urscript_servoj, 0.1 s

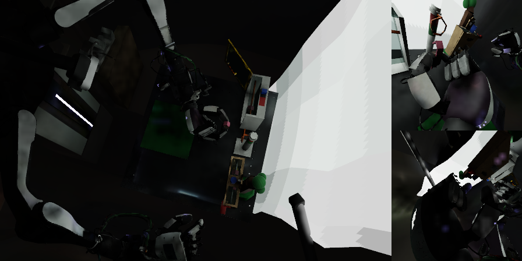R joints -66 -58 92 17 85 -11, 529 -290 184, 34 87 -35, -76 3 -65, 26, tips 19 98 73, 20 47 77, 16 74 8, 35 72 0, 51 73 -14. L joints 39 -77 74 19 -35 158, 548 43 119, 93 6 -35, 6 -100 0, 22, tips 33 -93 68, 30 -43 69, 21 -72 11, 36 -69 -3, 50 -67 -14. Camera 531 -268 1162, -7 25 -97, 97 26 0
servoj([-1.1501, -1.0197, 1.6125, 0.3045, 1.4911, -0.1863]) # right
rq_move(185) # right
set_thumb([0.019, 0.098, 0.073]) # right
set_index([0.020, 0.047, 0.077]) # right
set_middle([0.016, 0.074, 0.008]) # right
set_ring([0.035, 0.072, 0.000]) # right
set_little([0.051, 0.073, -0.014]) # right
servoj([0.6723, -1.3400, 1.2857, 0.3388, -0.6041, 2.7492]) # left
rq_move(195) # left
set_thumb([0.033, -0.093, 0.068]) # left
set_index([0.030, -0.043, 0.069]) # left
set_middle([0.021, -0.072, 0.011]) # left
set_ring([0.036, -0.069, -0.003]) # left
set_little([0.050, -0.067, -0.014]) # left

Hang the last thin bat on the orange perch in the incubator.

rq_move(168) # right
set_little([0.052, 0.073, -0.014]) # right
servoj([0.6964, -1.2318, 1.2221, 0.3328, -0.6071, 2.6749]) # left
rq_move(255) # left
